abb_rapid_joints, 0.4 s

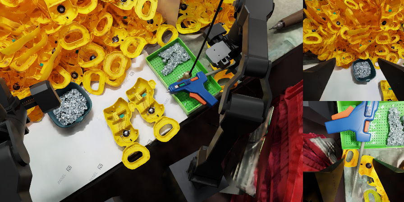R joints -41 109 94 -80 -3 -136, 258 -384 126, -4 11 -99, 100 8 -3, 58. L joints -1 70 74 -44 1 1, 355 163 295, 77 -3 -64, -4 -100 0, 86. Camera 33 -18 852, 29 -15 -95, -46 -89 0
T_ROB_R: MoveAbsJ [-41.3,109.4,93.7,-80.4,-3.0,-135.5], vmax, fine, tool0;
T_ROB_R: g_MoveTo 57.6;
T_ROB_L: MoveAbsJ [-0.7,70.1,74.3,-43.9,1.1,0.8], vmax, fine, tool0;
T_ROB_L: g_MoveTo 86.0;

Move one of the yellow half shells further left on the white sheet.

T_ROB_R: MoveAbsJ [-42.0,108.3,94.4,-80.2,-1.4,-136.1], vmax, fine, tool0;
T_ROB_R: g_MoveTo 57.2;
